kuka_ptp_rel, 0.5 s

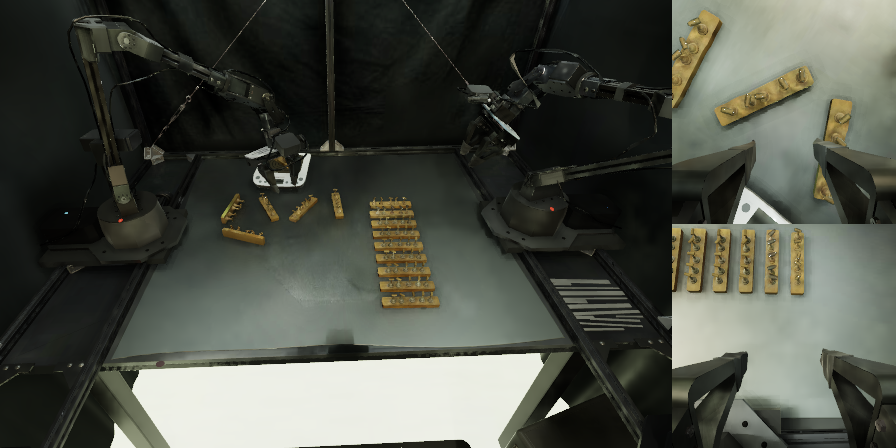R joints -73 -52 60 33 73 -79, 95 -322 161, 1 57 -82, 100 -1 1, 54. L joints 30 8 26 -21 56 101, 136 129 65, -24 -20 -95, -56 83 -4, 44. Camera -696 24 588, 79 -3 -62, -4 -100 -1

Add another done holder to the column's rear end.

L: PTP_REL {A1 2.21, A2 -2.42, A3 3.20, A4 1.07, A5 1.60, A6 6.81}
L: GRIP(44.9)
